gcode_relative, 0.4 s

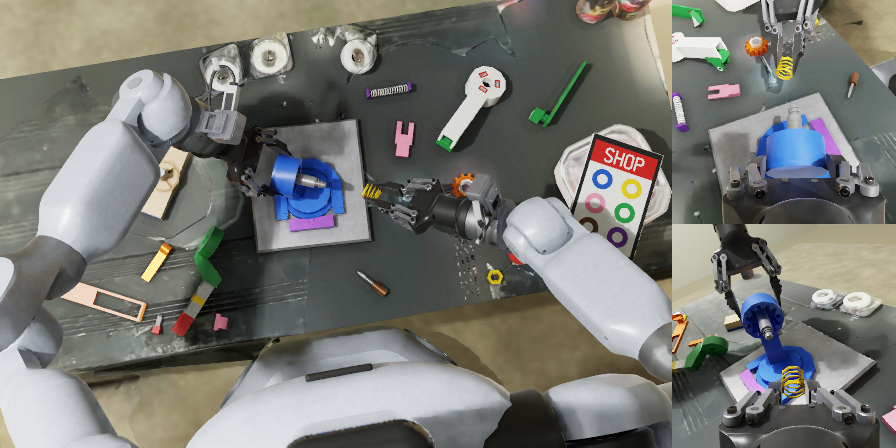R 381 -108 104, 44 74 -51, 76 -61 -22, 24. L 434 29 122, -24 -52 -82, -91 41 1, 64. Camera 118 1 1500, 16 -3 -99, -18 -98 0

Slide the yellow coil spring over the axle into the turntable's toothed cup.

T1 G91 G1 X4.0 Y27.2 Z14.4 A2.5 B1.0 C10.7 S0.0
T2 G91 G1 X0.0 Y0.0 Z0.0 A0.0 B0.0 C0.0 S22.2
